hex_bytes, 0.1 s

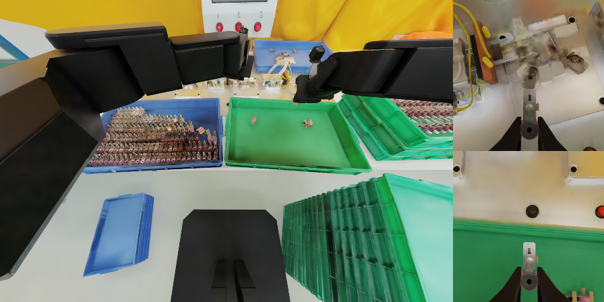R 249 291 376, -1 85 53, 100 1 1, 12. L 49 291 508, 15 80 58, 96 1 -26, 12. Base. Camera 379, 0 87 50, 100 0 0

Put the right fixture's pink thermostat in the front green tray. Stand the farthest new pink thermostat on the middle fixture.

7907D881581481C7DBFFF89183587B7FB808816FFF800800800
